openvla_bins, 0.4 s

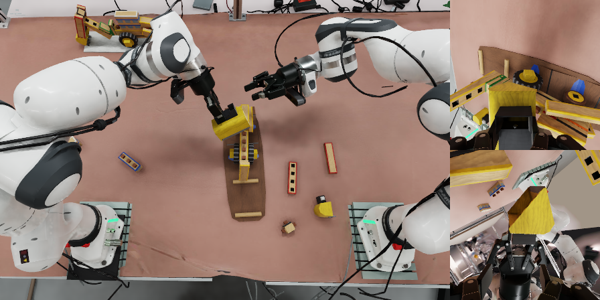R 84 -191 899, -92 40 -7, 32 60 -74, 62. L -13 -117 916, 43 67 61, -13 -62 77, 41. Camera 1057, -3 -31 -95

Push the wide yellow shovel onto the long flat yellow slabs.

131 135 125 113 136 129 178 131 129 124 116 123 116 5
